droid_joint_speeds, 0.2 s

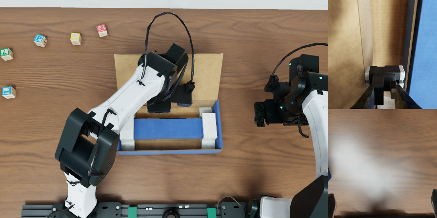R joints -9 88 70 -72 -1 -12, 261 -291 153, 1 -1 -100, 3 -100 1, 93. L joints -35 116 93 -66 -1 56, 327 37 100, 2 -1 -100, -100 -2 -2, 22. Camera 40 41 903, 32 -2 -95, 0 -100 2

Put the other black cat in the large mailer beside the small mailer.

[0.00, 0.00, 0.00, 0.00, 0.00, 0.00, 0.00, 0.00, 0.02, -0.14, 0.15, 0.00, -0.03, 0.90]
